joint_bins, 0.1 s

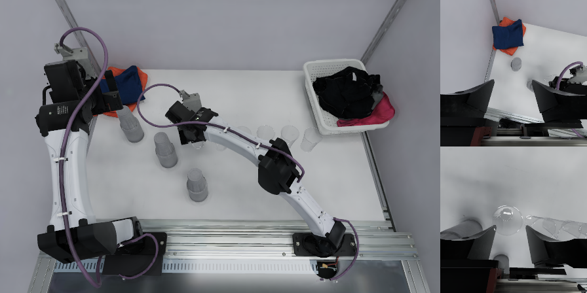R joints 55 144 136 -58 29 36, 370 111 95, 60 1 -80, 17 -98 12, 76. L joints 12 72 88 -52 0 0, 327 379 334, 79 17 -59, 21 -98 0, 89. Camera -150 36 951, 48 0 -88, 1 -100 0

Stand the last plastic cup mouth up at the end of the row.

126 107 103 134 130 129 255 128 128 128 128 128 128 254
